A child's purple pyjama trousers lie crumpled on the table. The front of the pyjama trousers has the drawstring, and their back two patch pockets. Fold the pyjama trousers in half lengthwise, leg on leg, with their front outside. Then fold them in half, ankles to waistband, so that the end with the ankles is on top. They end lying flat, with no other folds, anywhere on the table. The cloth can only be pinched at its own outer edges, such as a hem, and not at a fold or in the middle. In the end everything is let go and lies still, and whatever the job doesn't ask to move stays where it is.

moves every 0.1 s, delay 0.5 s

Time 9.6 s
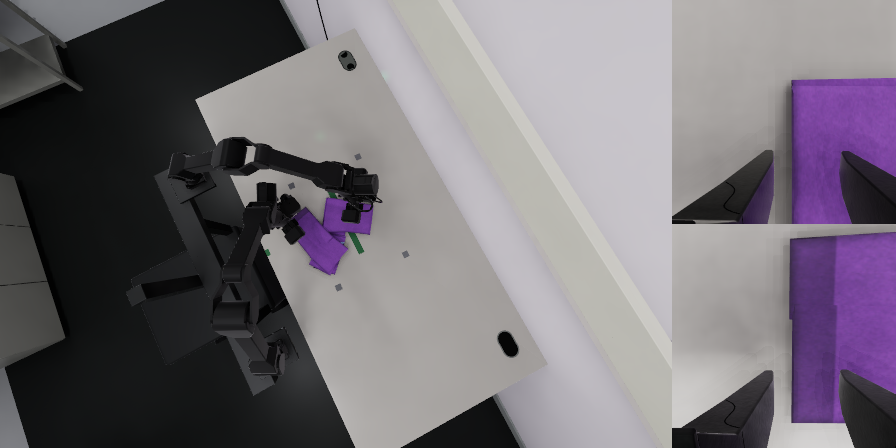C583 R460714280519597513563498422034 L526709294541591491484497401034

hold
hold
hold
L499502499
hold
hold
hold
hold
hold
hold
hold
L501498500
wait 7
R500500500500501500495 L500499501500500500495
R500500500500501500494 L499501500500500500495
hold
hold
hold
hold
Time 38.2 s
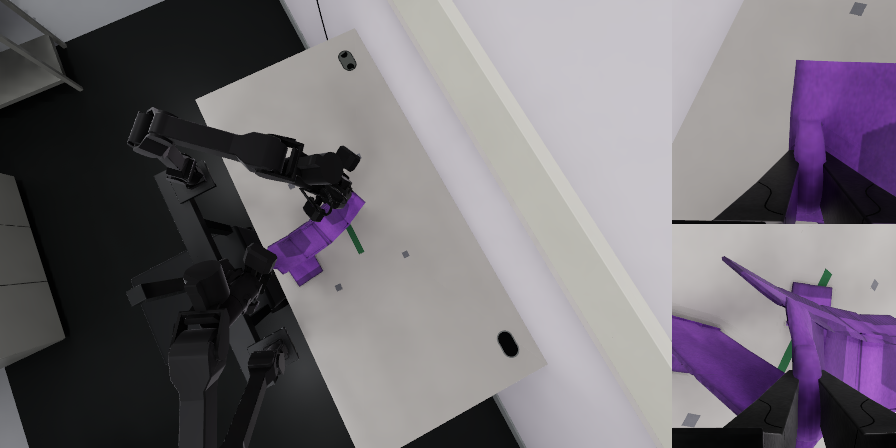C583 R464644241530580552535440572012 L513648286567574495450541424012

R514470468498489483490 L506465478496492489490
R509482480498493490490 L503478487497495493490
R503494493500498496490 L501489497498498497490
L500496502
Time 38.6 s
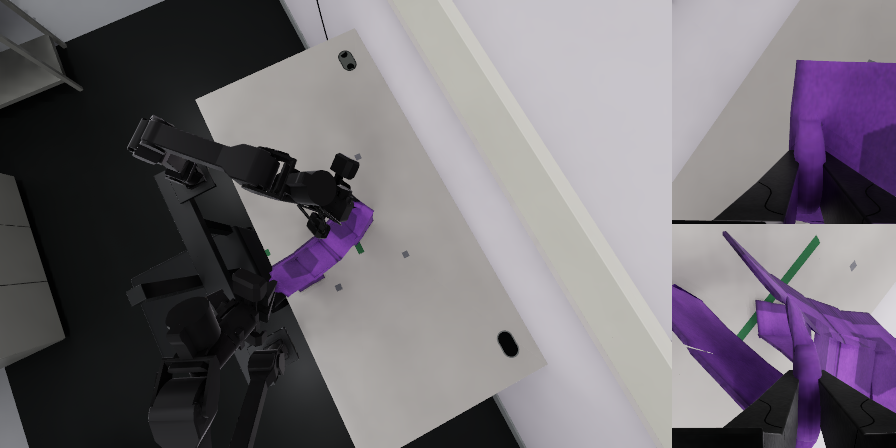C583 R471631227541573555505438578012 L516635275577563500465542416012

L500495502
L500495500
L500494500
L500497501
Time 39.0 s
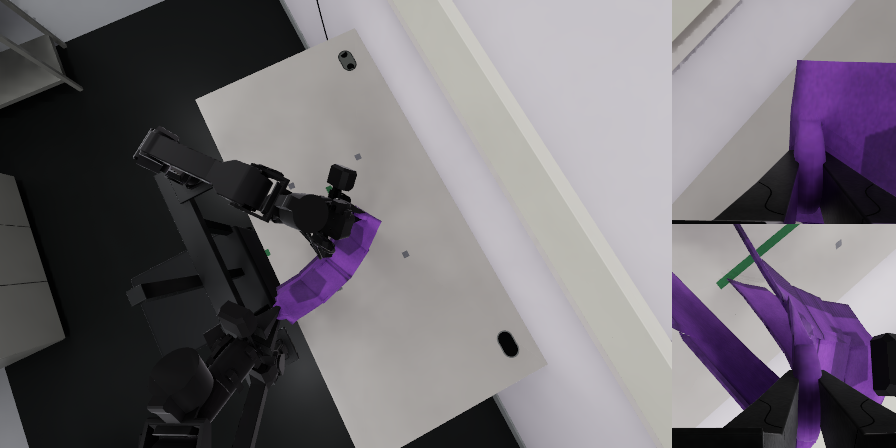C583 R474624220545568558491439579012 L518629271581558503473542413012

L500497501
hold
hold
hold
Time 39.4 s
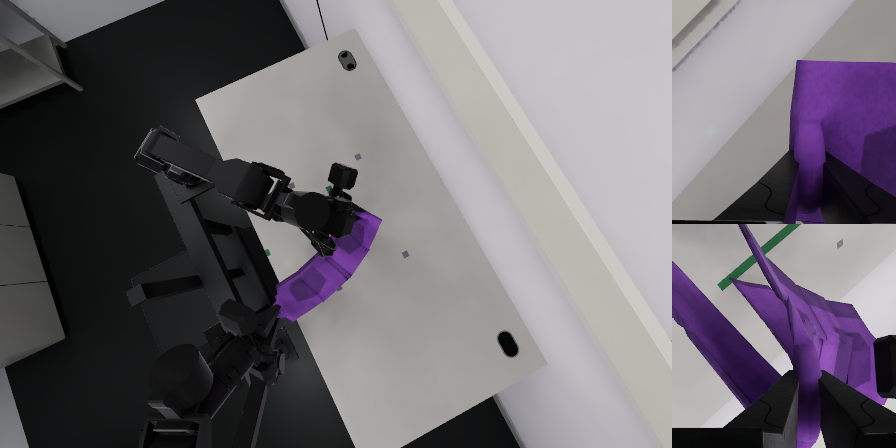C583 R474625220545568557491439579012 L518628271582558502473542413012

hold
hold
hold
hold
